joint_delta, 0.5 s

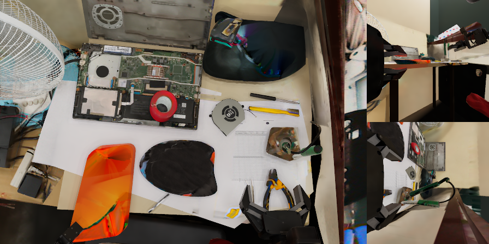R joints 54 -10 0 -117 -6 -16 3, 250 -226 110, 95 15 -27, 16 -99 0, 107. L joints 19 51 -76 -83 -50 30 75, 81 192 6, 83 -55 0, 0 0 -100, 34. Camera 148 29 849, 27 -5 -96, 14 -99 9

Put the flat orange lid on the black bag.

L489510504490501491487466
